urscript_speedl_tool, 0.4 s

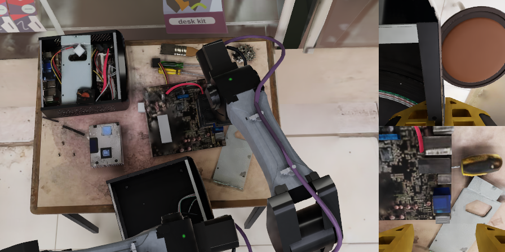R 69 954 294, -3 99 11, 99 1 15, 50. L -16 982 17, 1 100 -1, 30 -1 -95, 3. Camera 1052, 0 96 27, 100 0 0

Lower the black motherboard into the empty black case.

speedl(in_tool([-0.001, 0.000, 0.000, 0.00, 0.00, 0.00]), a=5) # right
rq_move(119) # right
speedl(in_tool([0.005, 0.002, 0.002, -0.01, 0.02, 0.01]), a=5) # left
rq_move(255) # left
